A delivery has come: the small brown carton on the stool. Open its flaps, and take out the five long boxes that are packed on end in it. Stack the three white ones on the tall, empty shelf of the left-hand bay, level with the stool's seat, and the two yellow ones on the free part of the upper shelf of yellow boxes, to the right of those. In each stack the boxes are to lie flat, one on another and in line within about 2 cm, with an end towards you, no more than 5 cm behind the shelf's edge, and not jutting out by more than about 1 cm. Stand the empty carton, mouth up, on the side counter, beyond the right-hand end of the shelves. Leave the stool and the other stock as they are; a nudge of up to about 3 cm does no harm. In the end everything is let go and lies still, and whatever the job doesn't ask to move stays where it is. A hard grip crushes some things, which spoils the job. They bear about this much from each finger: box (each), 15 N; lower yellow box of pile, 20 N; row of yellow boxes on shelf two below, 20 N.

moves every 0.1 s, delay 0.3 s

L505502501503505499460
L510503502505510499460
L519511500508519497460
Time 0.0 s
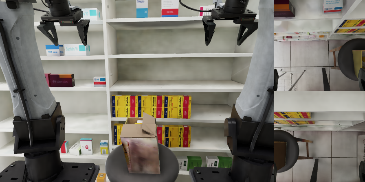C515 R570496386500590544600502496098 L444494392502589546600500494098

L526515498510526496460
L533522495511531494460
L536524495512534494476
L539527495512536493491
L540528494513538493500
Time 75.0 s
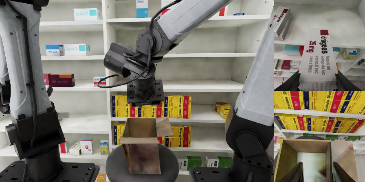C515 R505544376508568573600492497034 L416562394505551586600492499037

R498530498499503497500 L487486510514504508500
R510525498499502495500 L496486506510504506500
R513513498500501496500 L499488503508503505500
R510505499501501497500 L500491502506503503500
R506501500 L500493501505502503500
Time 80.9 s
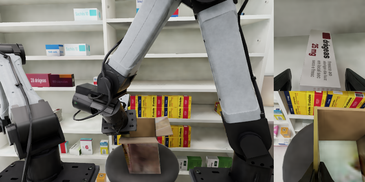C515 R490568375513571569599488494006 L385577432515521597599498485066

R502428500 L498491458500502501500
R502450501501500499500 L496478449498499502500
R502468501502500500500 L498467444495496502500
R504484500 L503459448494496503500
R502487501 L503459454494496503500
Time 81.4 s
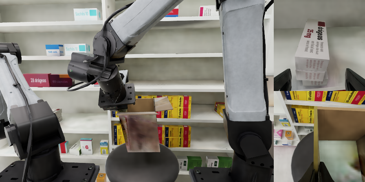C515 R489546375511572568599490494006 L386579423514523596599496487066

R499487502502500502500 L503471469496498501500
R498487502503500503500 L505484479497499499500
R497487502503500503500 L506495489498501497500
R497486503503500504500 L507498492498501497500
R497487503503501503500 L504495494
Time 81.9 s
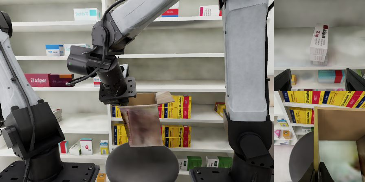C515 R490543375514573567599486495006 L384565406505528596600500495066

R497490503503500503500 L503493494
R499494502 L503492495
R500498501 L502492495
L501492496
L501495497
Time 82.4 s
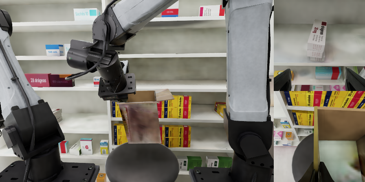C515 R490540375512572568599489494006 L386566405505531595600497495066

L503498499
L503500500
R501502501
R501502500
R501503500
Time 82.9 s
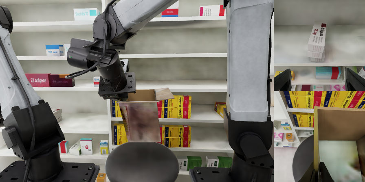C515 R490540375512571569599490494006 L386564404505530595600497495066

R501502499
R501502499
hold
hold
hold
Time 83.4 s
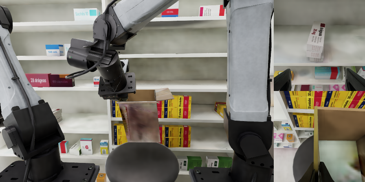C515 R490540375511571569599490494006 L386564404506530595600497495066

hold
R507503501499499499500
R513506502499498498500
R530504504499496498500
R542499507499495500500
R557495510499494501500
R561495510498493501500
R562498510497491501500
R560501509496489501500
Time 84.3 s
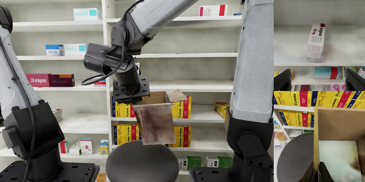C515 R503542376514571569599486495006 L386564404506530595600497495066

R557501510497487501500
R553500511498484502500
R550498514500483503500
R547496516501482504500
R546495518502481503500
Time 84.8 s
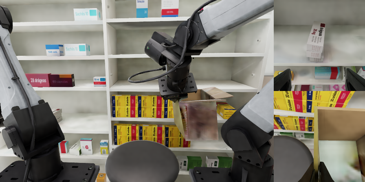C515 R536542380515572568599486494006 L386564404506530595600497495066

R545495520503481503500
R550490522506481503500
R555484524509482502500
R560481524510483501500
R564475526513484499500
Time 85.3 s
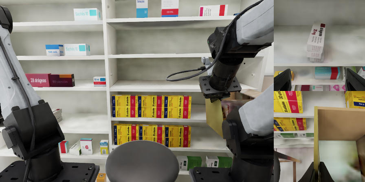C515 R568543381516575564599487491006 L386564404506530595600497495066

R566477524513485499500
R568481520512487499500
R569484518511488499500
R570486515510490500500
R571487519510491500500
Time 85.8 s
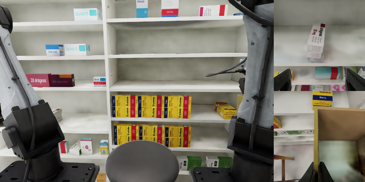C515 R599545382512579561599492490006 L386564404506530595600497495066

R571489522509493501500
R563493537508495502500
R555496549506496503500
R542497562506497503500
R532498569505497503500
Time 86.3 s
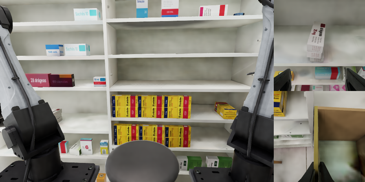C515 R632545384513577562599492490006 L386564404506530595600497495066

R523501571505498504500
R521502570504498505500
R518504564503499505500
R515505560503499505500
R512503555504499504500
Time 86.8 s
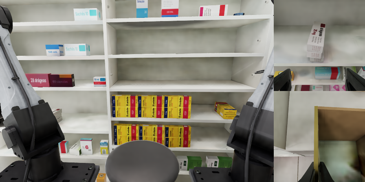C515 R651546407512576563599491492006 L386564404506530595600497495066

R511501553505498503500
R509499541507497501500
R507499529508497499500
R500505515506497502500
R498508510505497503500
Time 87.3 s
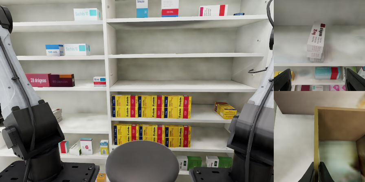C515 R659547429513575565599489493006 L386564404506530595600497495066

R498507510505497503500
R498506510505497503500
R498506510505497502500
R498505510505497502500
R498505510505497502500
